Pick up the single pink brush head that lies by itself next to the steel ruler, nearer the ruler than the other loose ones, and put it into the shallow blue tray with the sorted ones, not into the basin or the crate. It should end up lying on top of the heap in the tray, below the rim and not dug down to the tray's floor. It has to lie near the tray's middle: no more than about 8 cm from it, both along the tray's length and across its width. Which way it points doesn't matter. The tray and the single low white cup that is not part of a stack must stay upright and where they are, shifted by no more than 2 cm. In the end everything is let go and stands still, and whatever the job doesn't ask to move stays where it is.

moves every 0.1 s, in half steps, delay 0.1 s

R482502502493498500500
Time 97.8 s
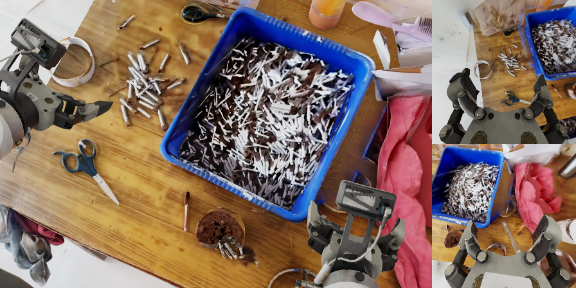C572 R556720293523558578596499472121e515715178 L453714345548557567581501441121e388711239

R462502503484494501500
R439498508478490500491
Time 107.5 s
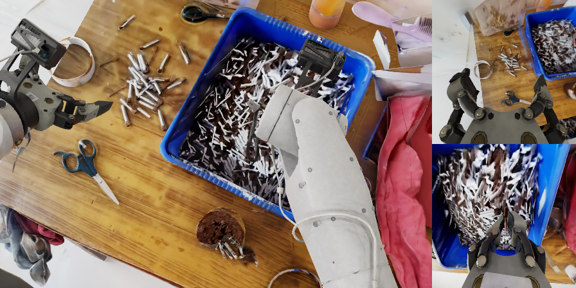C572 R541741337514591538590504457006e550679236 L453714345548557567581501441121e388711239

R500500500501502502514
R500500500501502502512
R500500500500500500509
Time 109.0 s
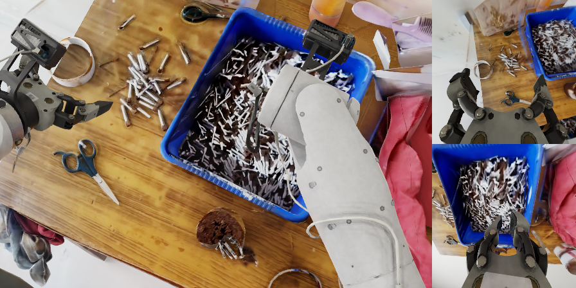C572 R540721334514592538590505456017e556671236 L453714345548557567581501441121e388711239

hold
hold
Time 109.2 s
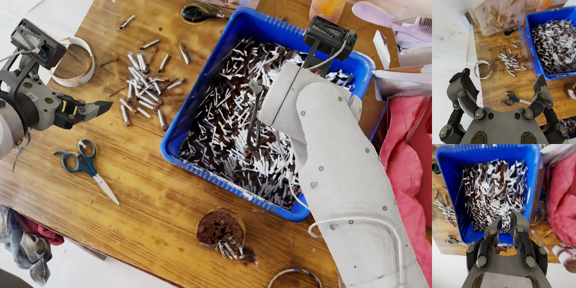C572 R540720334514591538590504457017e556670236 L453714345548557567581501441121e388711239

hold
hold
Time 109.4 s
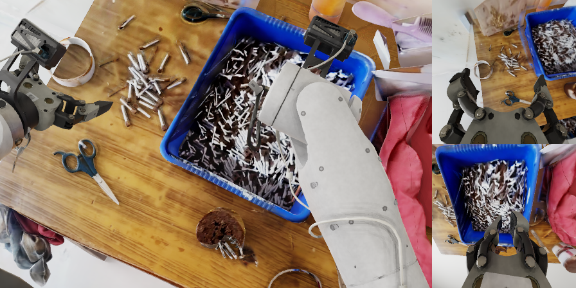C572 R540720334514591538590504457017e556670236 L453714345548557567581501441121e388711239

hold
hold
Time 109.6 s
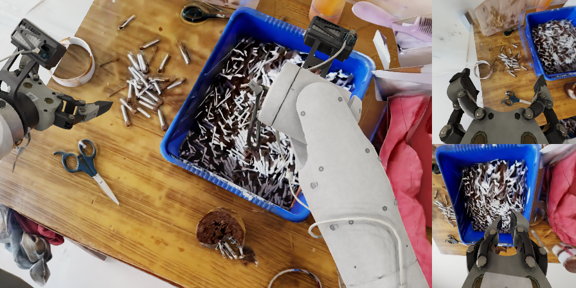C572 R540720334514591538590504457017e556670236 L453714345548557567581501441121e388711239

hold
hold
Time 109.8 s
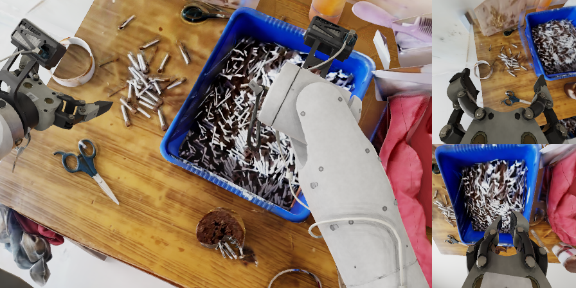C572 R540720334514591538590504457017e556670236 L453714345548557567581501441121e388711239

R498510482496502498500
R497518466491502496500
R496530448485502495500
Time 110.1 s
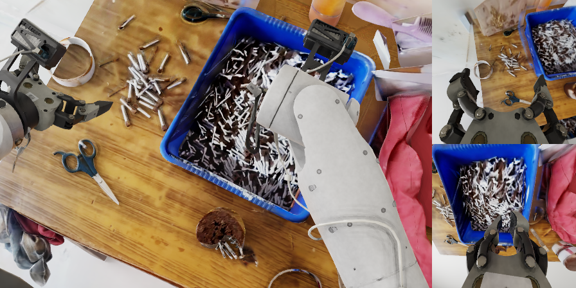C572 R540721332515592536590503456017e557670235 L453714345548557567581501441121e388711239

R497536440482504495500
R498526459488502496500
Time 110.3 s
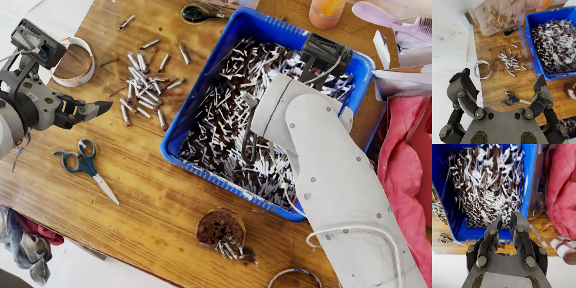C572 R539724326517594530589499454017e558670234 L453714345548557567581501441121e388711239

R499526461488500496500
R499532453485502495500e512488492
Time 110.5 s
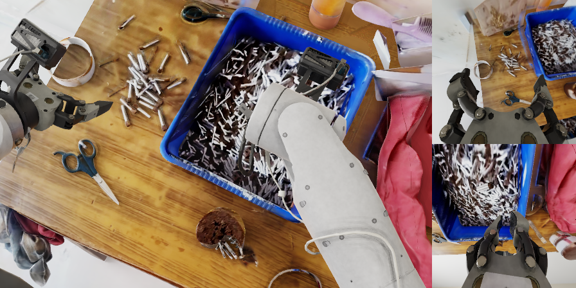C572 R539727322519595526589495454017e559670233 L453714345548557567581501441121e388711239

R500532455487502494500e507500493
R505526466490502495500
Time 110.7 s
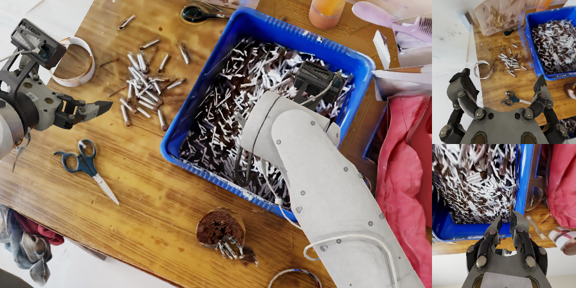C572 R539731316522596520588490454017e560670233 L453714345548557567581501441121e388711239

R500528469490502499500
R498528475492502498500
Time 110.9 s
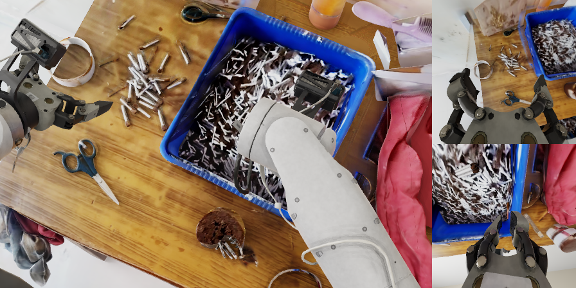C572 R540733314523596517588488453017e560670232 L453714345548557567581501441121e388711239

R499522479494502499500
R498516485494502499500
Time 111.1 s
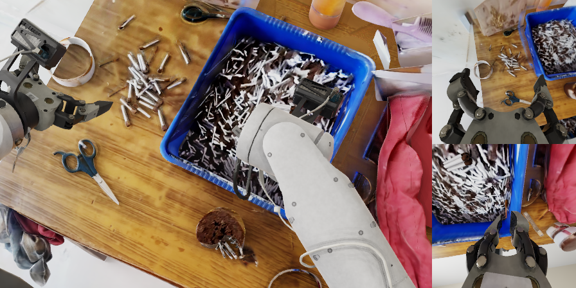C572 R540735312523596515587486453017e559672232 L453714345548557567581501441121e388711239

R500514488
R501512490496502498500
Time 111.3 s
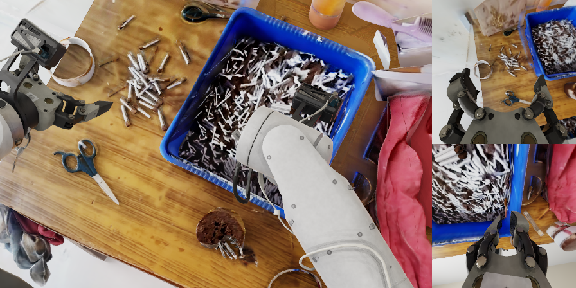C572 R540736310523596513587485454017e559672231 L453714345548557567581501441121e388711239

R501514490
R501516490494502499500
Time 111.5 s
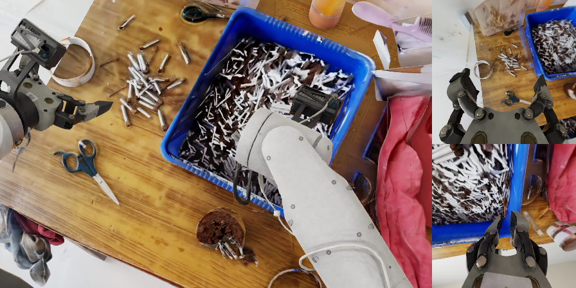C572 R540737310524596512587485454017e559672231 L453714345548557567581501441121e388711239

R501514490494502499500
R498510494
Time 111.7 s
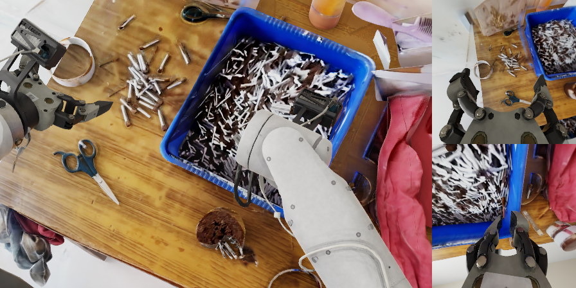C572 R541739309524597510587483454017e559672231 L453714345548557567581501441121e388711239

R496504498
R496502498
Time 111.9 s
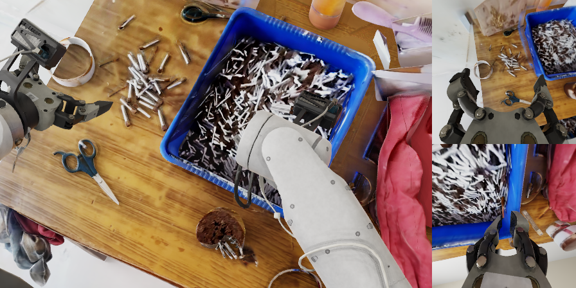C572 R541740308524597510587483454017e559672231 L453714345548557567581501441121e388711239

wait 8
R498482501
R497464502
R515458498501502497518
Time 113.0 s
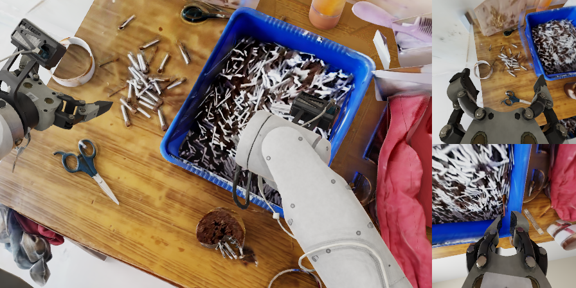C572 R539737308522597509588484455017e560670232 L453714345548557567581501441121e388711239

R530464491501502494518
R546482480500504493540
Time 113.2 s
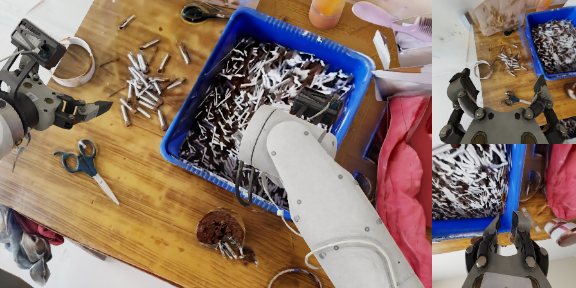C572 R541735308522597509588484455027e562667231 L453714345548557567581501441121e388711239

R554496473500504496532
R538502478501504497521
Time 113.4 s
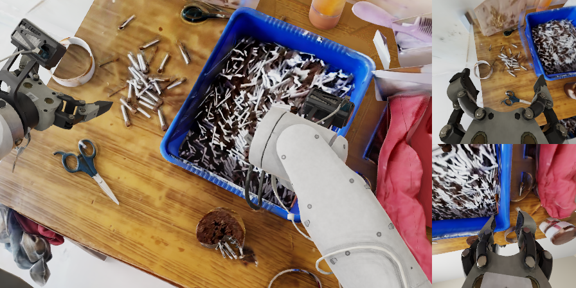C572 R545733306524597509587483455051e564666229 L453714345548557567581501441121e388711239

R525516487501502497521
R515528493499500498517e506496494
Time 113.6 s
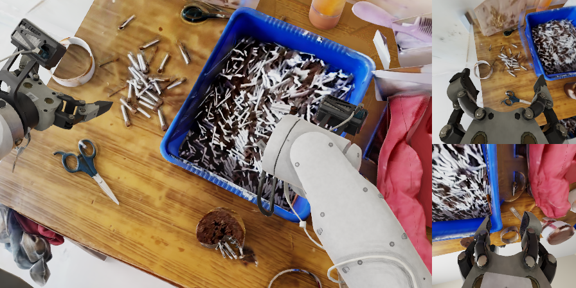C572 R549734304525596509587482453066e566665227 L453714345548557567581501441121e388711239

R513526494497500499511e504490500
R512520497
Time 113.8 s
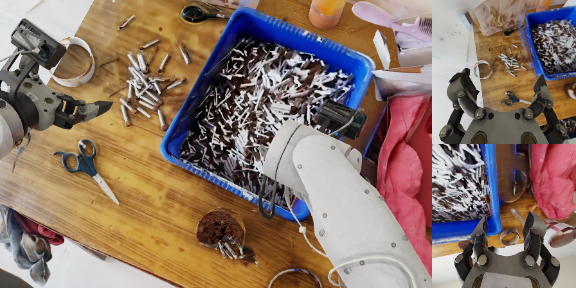C572 R549737303524597508587482454079e566666227 L453714345548557567581501441121e388711239

R510518501
R503522498
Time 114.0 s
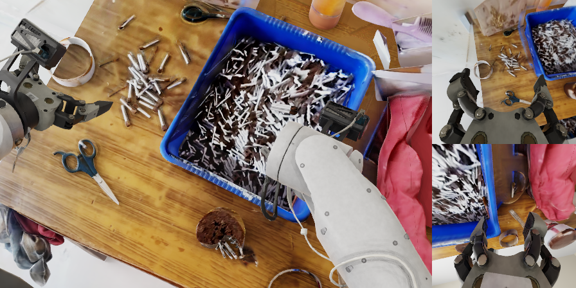C572 R550738303525596508587481454080e566665227 L453714345548557567581501441121e388711239

R501518497
R500512500e502490503
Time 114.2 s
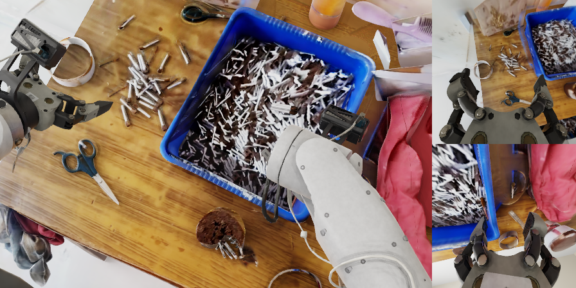C572 R551741302525596508586481453080e566666227 L453714345548557567581501441121e388711239

R501512502e502486503
R507510503
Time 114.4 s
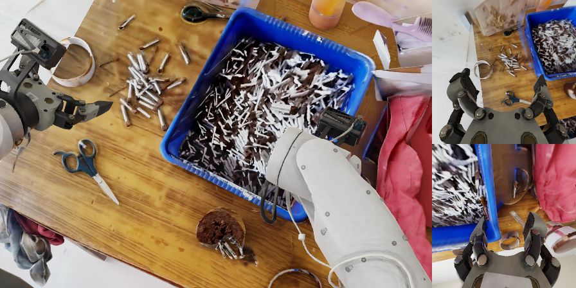C572 R550742302524597508587482454080e566666227 L453714345548557567581501441121e388711239

R504512502
R501510502
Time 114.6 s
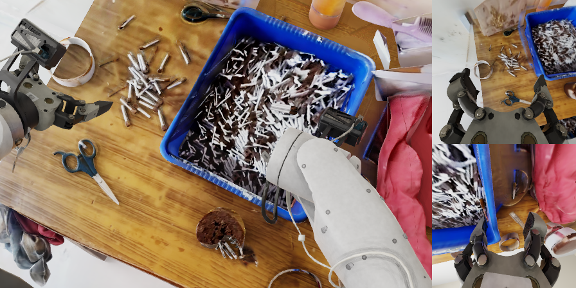C572 R551743303525596508586481453080e565666227 L453714345548557567581501441121e388711239

R500506500
hold
